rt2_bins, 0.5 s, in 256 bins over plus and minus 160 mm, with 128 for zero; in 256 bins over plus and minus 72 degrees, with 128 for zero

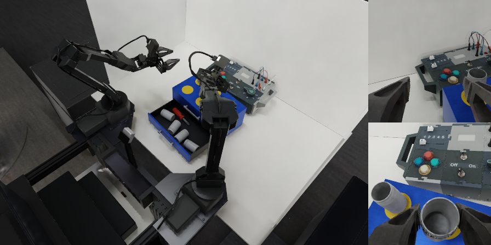R 381 11 245, 72 33 -61, 28 -94 -19, 38. L 325 235 281, 95 -27 -14, -28 -95 -12, 58. Camera -356 -521 1102, 43 43 -80, 71 -71 0

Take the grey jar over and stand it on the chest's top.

0 136 130 107 115 128 126 255 143 155 129 126 138 143 29
